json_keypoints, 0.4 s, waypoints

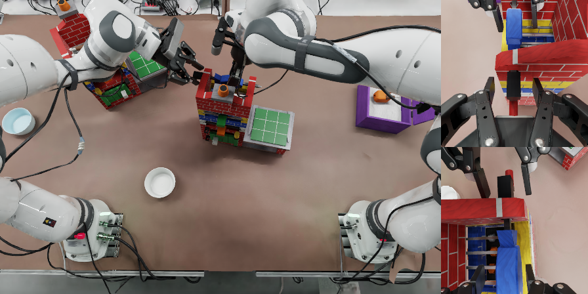R 413 -2 322, -12 25 -96, 96 -20 -17, 52. L 438 109 315, -14 -71 -69, -98 19 0, 54. Camera -68 31 1063, 32 0 -95, 1 -100 0
{"right": {"points": [427.3, -31.5, 437.5, 378.5, 5.6, 328.2, 448.4, -9.1, 316.0]}, "left": {"points": [455.6, 194.4, 397.5, 402.2, 116.0, 315.2, 474.6, 101.6, 315.0]}}

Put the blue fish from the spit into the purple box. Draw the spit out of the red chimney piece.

{"right": {"points": [431.3, -30.9, 430.1, 382.6, 6.8, 320.9, 452.4, -7.2, 308.9]}, "left": {"points": [455.6, 194.3, 397.5, 402.3, 116.0, 315.2, 474.5, 101.6, 315.0]}}
